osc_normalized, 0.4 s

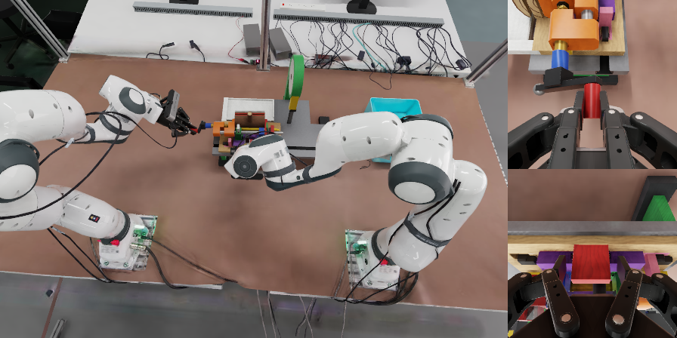R 354 27 170, 62 2 -79, -4 100 0, 64. L 396 264 212, 2 -65 -76, -100 -4 1, 17. Camera -163 -22 1113, 41 2 -91, 7 -100 1

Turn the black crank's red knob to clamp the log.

[0.000, 0.000, 0.000, 0.000, 0.000, 0.000, -0.46, -0.002, 0.003, -0.002, 0.000, 0.000, 0.000, 1.00]
